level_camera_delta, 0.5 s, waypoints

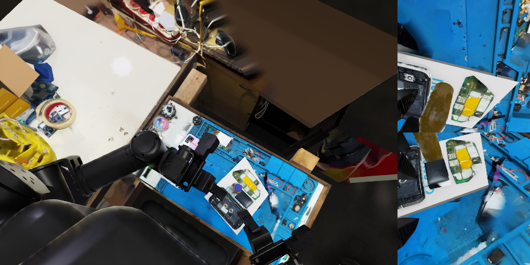R 144 838 -34, -22 84 49, 36 54 -76, 53. L 55 838 48, 45 85 -28, 73 -53 -43, 54. Camera 856, 0 96 29, 100 0 0

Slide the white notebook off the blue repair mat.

R495488502502498501498 L503486494499501499498
